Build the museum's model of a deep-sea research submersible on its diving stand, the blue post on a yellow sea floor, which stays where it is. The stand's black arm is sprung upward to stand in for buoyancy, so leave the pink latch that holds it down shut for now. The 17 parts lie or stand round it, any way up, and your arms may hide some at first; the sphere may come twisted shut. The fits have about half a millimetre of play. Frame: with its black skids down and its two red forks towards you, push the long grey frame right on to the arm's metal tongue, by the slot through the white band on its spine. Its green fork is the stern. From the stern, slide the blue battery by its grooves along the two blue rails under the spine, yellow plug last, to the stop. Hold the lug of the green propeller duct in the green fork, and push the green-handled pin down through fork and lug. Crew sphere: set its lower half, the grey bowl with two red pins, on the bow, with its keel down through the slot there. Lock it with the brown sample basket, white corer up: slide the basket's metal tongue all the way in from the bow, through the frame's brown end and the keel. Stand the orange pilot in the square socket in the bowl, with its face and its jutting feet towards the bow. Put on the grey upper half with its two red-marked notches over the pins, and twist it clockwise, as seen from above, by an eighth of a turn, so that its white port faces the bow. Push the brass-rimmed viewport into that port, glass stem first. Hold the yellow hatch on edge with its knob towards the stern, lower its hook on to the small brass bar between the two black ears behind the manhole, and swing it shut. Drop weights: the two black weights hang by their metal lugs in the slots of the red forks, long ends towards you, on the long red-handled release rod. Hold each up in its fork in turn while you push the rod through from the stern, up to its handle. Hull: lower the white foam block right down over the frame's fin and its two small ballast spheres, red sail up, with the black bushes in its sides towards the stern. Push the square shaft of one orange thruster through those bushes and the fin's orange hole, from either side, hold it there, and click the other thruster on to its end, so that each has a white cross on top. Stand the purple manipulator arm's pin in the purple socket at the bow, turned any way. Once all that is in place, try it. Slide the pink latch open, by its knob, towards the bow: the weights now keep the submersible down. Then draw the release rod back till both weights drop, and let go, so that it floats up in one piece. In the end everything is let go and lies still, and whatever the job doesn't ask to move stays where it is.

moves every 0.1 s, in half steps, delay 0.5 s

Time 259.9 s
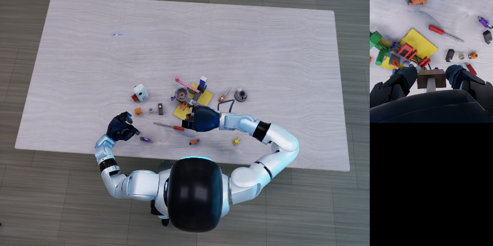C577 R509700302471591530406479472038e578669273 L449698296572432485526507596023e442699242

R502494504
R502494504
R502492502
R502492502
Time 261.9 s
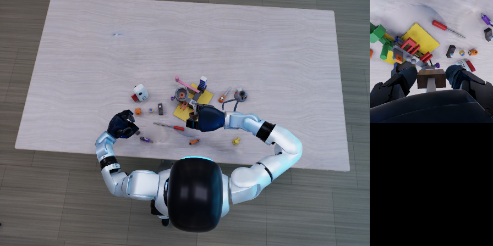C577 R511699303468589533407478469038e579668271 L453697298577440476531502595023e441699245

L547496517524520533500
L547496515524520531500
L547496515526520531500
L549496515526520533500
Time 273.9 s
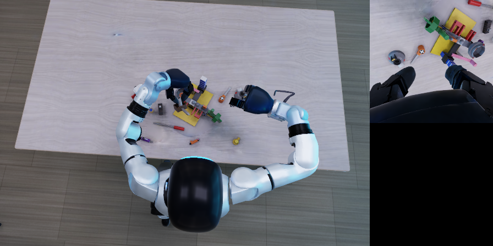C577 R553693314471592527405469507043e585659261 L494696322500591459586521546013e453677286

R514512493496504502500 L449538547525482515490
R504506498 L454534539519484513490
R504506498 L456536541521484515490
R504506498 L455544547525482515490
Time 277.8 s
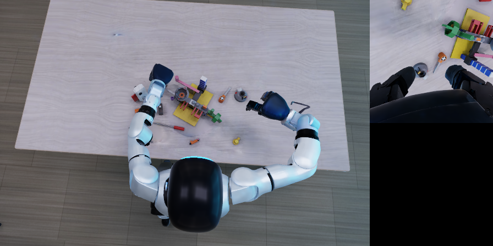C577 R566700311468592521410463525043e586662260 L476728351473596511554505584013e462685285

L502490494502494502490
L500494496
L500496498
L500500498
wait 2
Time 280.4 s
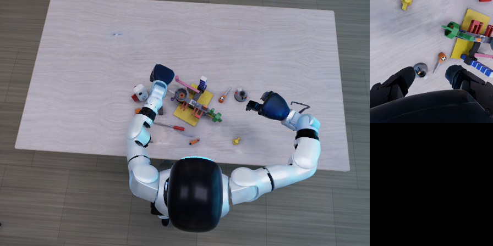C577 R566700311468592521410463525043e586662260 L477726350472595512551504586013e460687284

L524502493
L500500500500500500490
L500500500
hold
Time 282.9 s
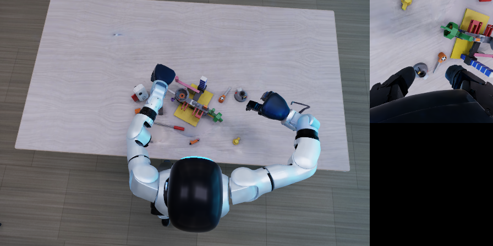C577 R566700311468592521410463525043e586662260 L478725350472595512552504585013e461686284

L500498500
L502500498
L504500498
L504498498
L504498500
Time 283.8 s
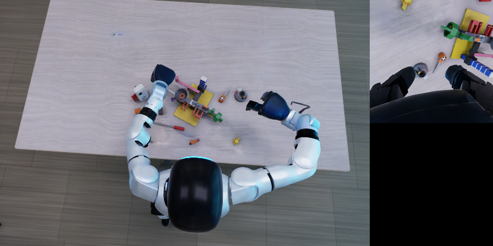C577 R566700311468592521410463525043e586662260 L478725350472595512552504586013e460687284

L510500495
L512498495
L512498495
L512498495
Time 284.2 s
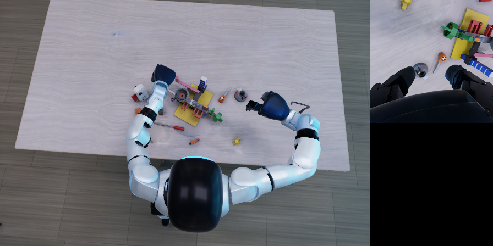C577 R566700311468592521410463525043e586662260 L479725349473596512552504585013e460687284

L512500495
L512500495
L512500495
L514500495
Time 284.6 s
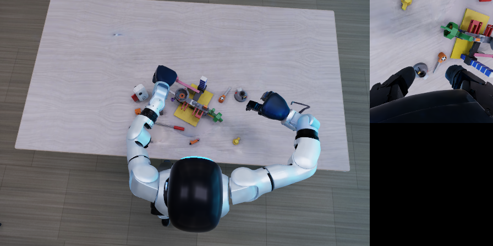C577 R566700311468592521410463525043e586662260 L480725349473596511551504586013e460687284

L518500493
L520502493
L520502491
L500500500500500500490
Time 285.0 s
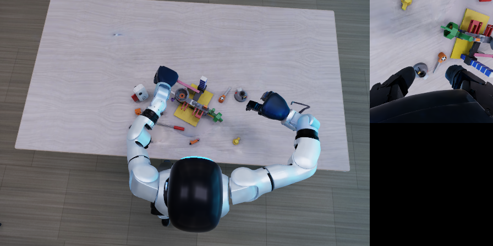C577 R566700311468592521410463525043e586662260 L481725348473595511550504586013e460688283

L500500500
hold
hold
hold
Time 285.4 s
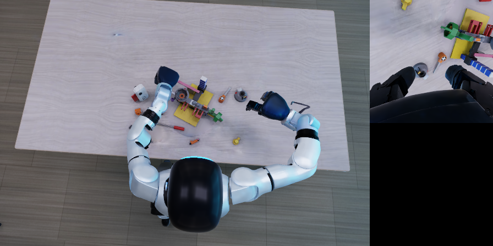C577 R566700311468592521410463525043e586662260 L482725348472595512549503587013e461688283

L498500502
L496500502
L496500502
L496498502
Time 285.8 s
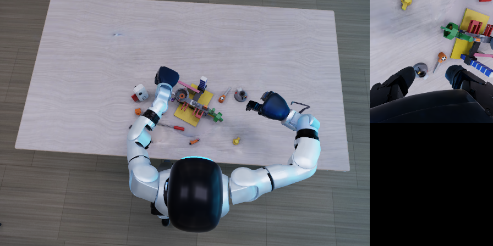C577 R566700311468592521410463525043e586662260 L482725348472595512549504587012e461688283

L496498502
L496498502
L496498502
L496498502
L496498502
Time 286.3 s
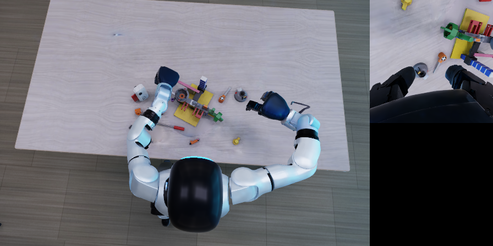C577 R566700311468592521410463525043e586662260 L482725348472595512550504586012e461688283

L496498502
L496498502
hold
L496500500500496498491
L494502500498492494491
L494504498495492490491
L496508496491492490491
L502510494491494488491
L502510494491494488491
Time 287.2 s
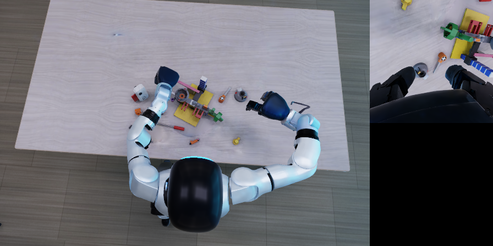C577 R566700311468592521410463525043e586662260 L482725348473595512550504586012e461688283

L504508494491496488491
L504510492491496488491
L508508494494498492491
L510508493496500496491
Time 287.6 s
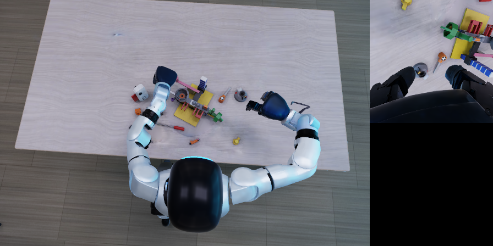C577 R566700311468592521410463525043e586662260 L480725348477597508546504589012e460688283

L510506493
L508504496
L508504496
L508504496
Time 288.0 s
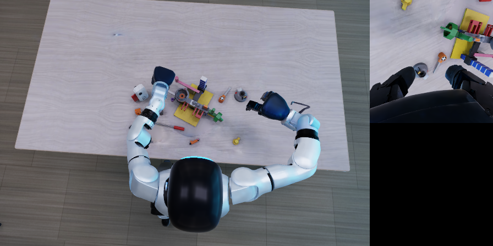C577 R566700311468592521410463525043e586662260 L480726347482598504543504590012e460688283

L508504496
L508504496
L508504496
L506504496
L504502496
L502502498
hold
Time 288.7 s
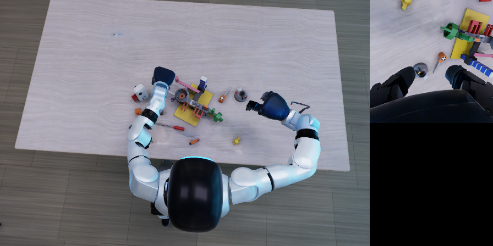C577 R566700311468592521410463525043e586662260 L480726347482598503543505590012e461688283

hold
hold
L502504498
L502504496498500500491
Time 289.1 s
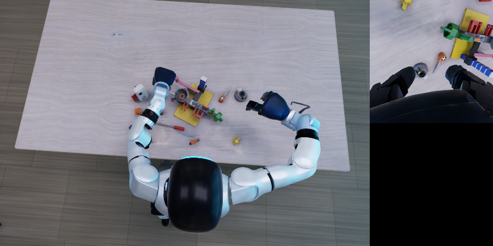C577 R566700311468592521410463525043e586662260 L481727347483598503543505590012e461688283

L502504496
L502502496
L504502496
L504502496
L506504496
L506502496
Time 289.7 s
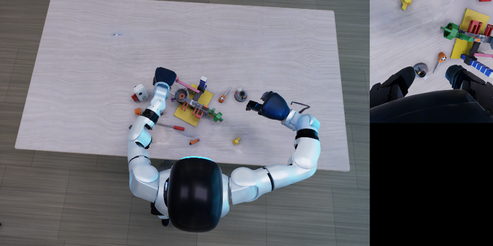C577 R566700311468592521410463525043e586662260 L481727347483598503544505590012e461689283

L504502496
L504502496
L504502496
L504502496
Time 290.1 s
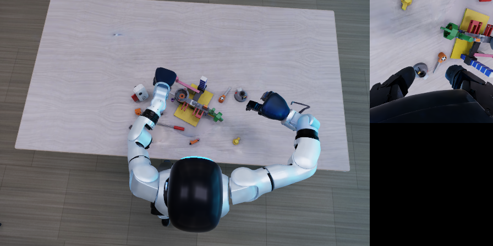C577 R566700311468592521410463525043e586662260 L482727346483599502543505590012e461689283

L508502496
L510502495
L510502493
L510500493
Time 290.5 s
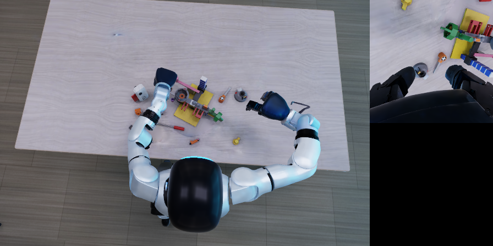C577 R566700311468592521410463525043e586662260 L482727346483599502543505590012e461689283

L510500493
L510500495
L510500495
L510500493
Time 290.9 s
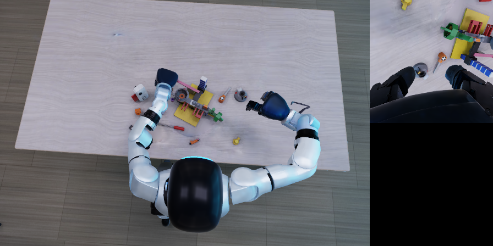C577 R566700311468592521410463525043e586662260 L484727345484599502543506590012e462689283

L510500493
L510500495
L512500495
L510500493
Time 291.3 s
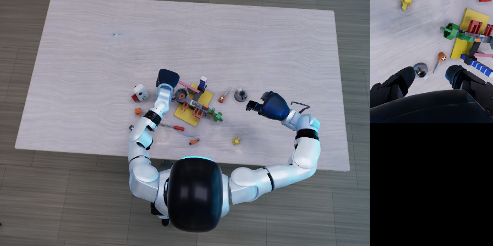C577 R566700311468592521410463525043e586662260 L485727345484599501543506590012e462690282

L510500495
L510500495
L508500496
L504498498
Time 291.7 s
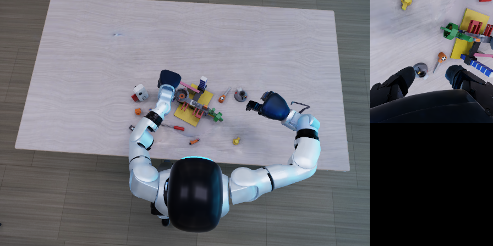C577 R566700311468592521410463525043e586662260 L487727344484599501543506590012e462690282

L506500498
L504500498
L504500498
L504500498
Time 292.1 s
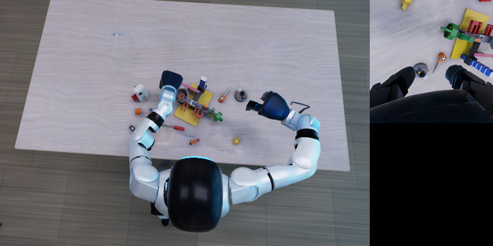C577 R566700311468592521410463525043e586662260 L488727343483599501543506590012e463691282

L504500498
L504500498
L506500498
L506500496
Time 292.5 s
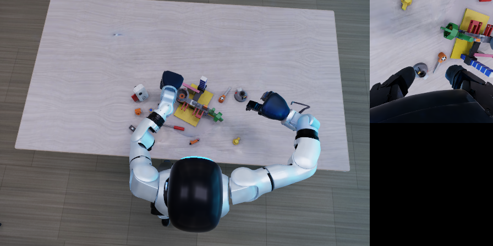C577 R566700311468592521410463525043e586662260 L489727343484599501543506590012e463691282

L506500496
L506500498
L506502498
L506502498
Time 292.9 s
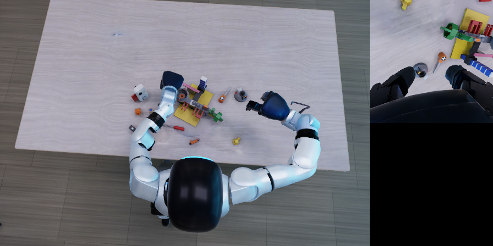C577 R566700311468592521410463525043e586662260 L489727343483599501543506590012e463691282

L506500498
L506502498
L506502498
L506502498
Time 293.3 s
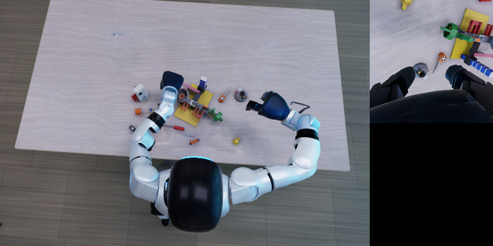C577 R566700311468592521410463525043e586662260 L489727342483598502542506590012e463691282

L506500498
L506500498
L506500498
L506500498
L506502498
L504502498
L500500500
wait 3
L500500500500500500519
L500500500500500500519
L500500500500500500516
L496498502502496500510
L494498502502496500508
L494498502502496500506
L494498502500498500505
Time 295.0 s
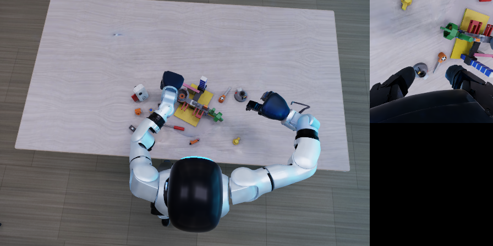C577 R566700311468592521410463525043e586662260 L490727342483598502544506590016e463691282

L492498502500498500505
L492498502502498500505
L492498504502496500505
L490498505502496500505
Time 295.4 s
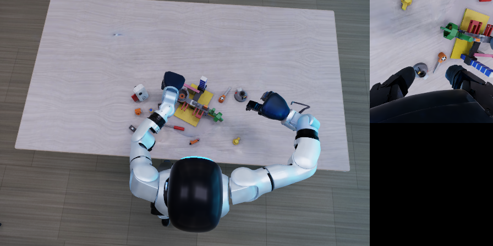C577 R566700311468592521410463525043e586662260 L490727342483599502544506590021e464691282

L490498505
L490498505
L490498505
L490498505
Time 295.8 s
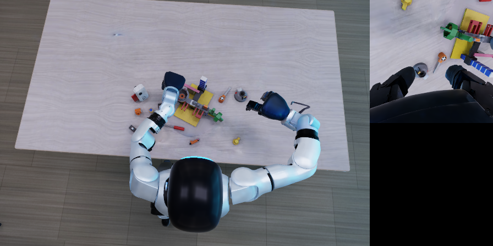C577 R566700311468592521410463525043e586662260 L491727342483599501545506589021e464691282

L490498505
L490498505
L492498504
L494498502
L496498502
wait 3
L502482500
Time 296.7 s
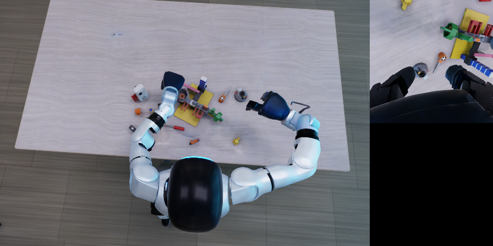C577 R566700311468592521410463525043e586662260 L490727342483599502544506590022e463691282

L506464496
L508452492506506504500
L509448489512514505500
L507460486517528511500
L505474484519534513500
L507480484519538513500
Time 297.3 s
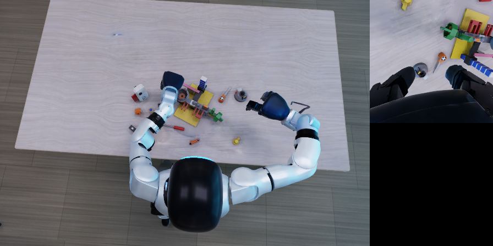C577 R566700311468592521410463525043e586662260 L489725342483599501543507590022e462691282

L513480483521542511500
L511482481521542511500
L515486479519542511500
L523488477519542511500
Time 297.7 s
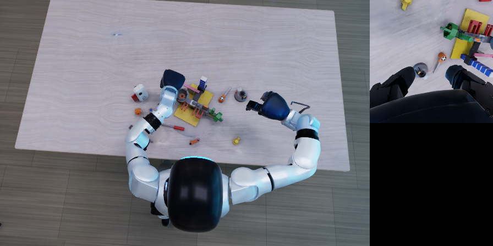C577 R566700311468592521410463525043e586662260 L489718340479597510553502585022e457689281

L523490477517542511500
L526494472515544509500
L526496472515544509500
L528500468512544507500
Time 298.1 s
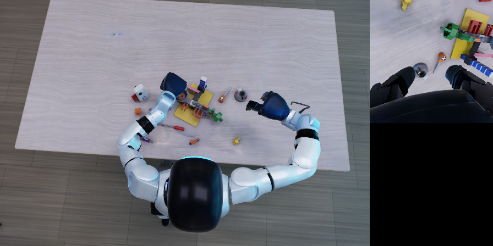C577 R566700311468592521410463525043e586662260 L491716336478594526571497570022e451688279

L532502468510544507500
L532506464508544508500
L532508464508544508500
L532508462506544508500
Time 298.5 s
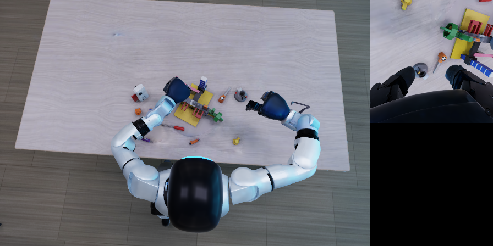C577 R566700311468592521410463525043e586662260 L495714332481590540587496549022e447687277

L532510460504544508500
L530514458502544508500
L530516456502544508500
L525518454500544508500
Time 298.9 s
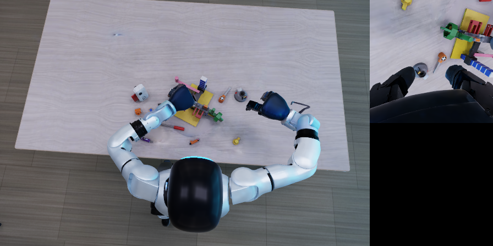C577 R566700311468592521410463525043e586662260 L500715326489587549597498525022e445685277

L523520451498544508500
L519522449494544508500
L517524447492544508500
L513526447490542509500
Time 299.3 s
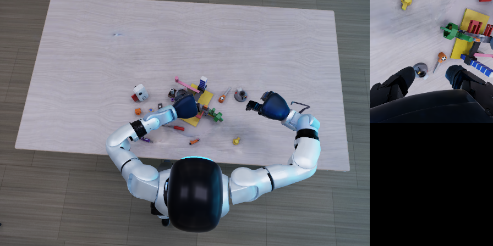C577 R566700311468592521410463525043e586662260 L505717318499585552600502499022e445684277

L509528449491540511500
L507528448489540511500
L503530446485540513500
L501530448483540513500
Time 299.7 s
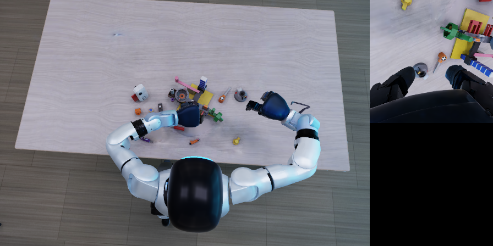C577 R566700311468592521410463525043e586662260 L508721309509586550596506472022e445683279

L499530450481538513500
L495530452479536515500
L493528454477534517500
L494528458475534517500
